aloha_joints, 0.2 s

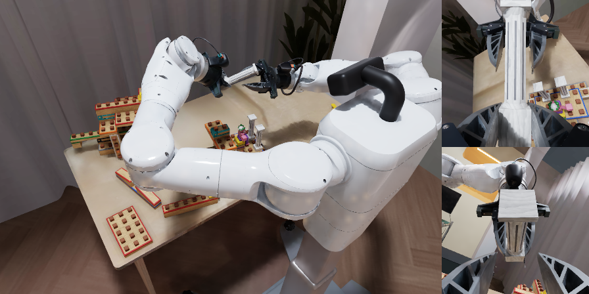R joints -23 -33 0 -88 66 -49 38, 460 -36 359, 14 96 26, 86 -25 45, 43. L joints -4 -41 -5 -92 -40 8 -59, 474 21 360, 13 -74 -66, -87 24 -44, 28. Camera -238 542 957, 57 -40 -71, -58 -82 0
[-0.067, -0.709, -0.085, -1.606, -0.696, 0.143, -1.032, 0.32, -0.395, -0.574, 0.008, -1.535, 1.150, -0.848, 0.669, 0.49]

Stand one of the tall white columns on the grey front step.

[-0.067, -0.709, -0.085, -1.606, -0.696, 0.143, -1.032, 0.00, -0.455, -0.597, 0.105, -1.547, 1.104, -0.796, 0.657, 0.50]
